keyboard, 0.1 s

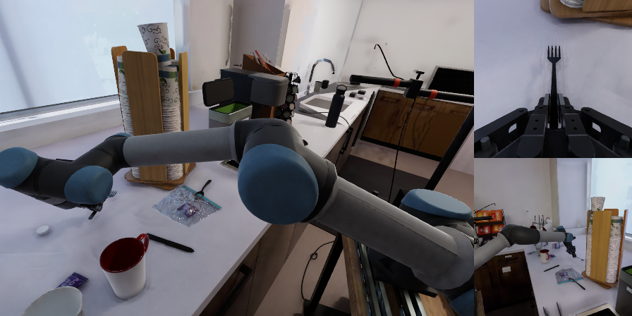R -387 492 527, 4 83 56, 100 -1 -7, 9. Camera 536, 4 48 87, 100 -8 0

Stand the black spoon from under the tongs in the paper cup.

> d8 r13 s24 k5 x9
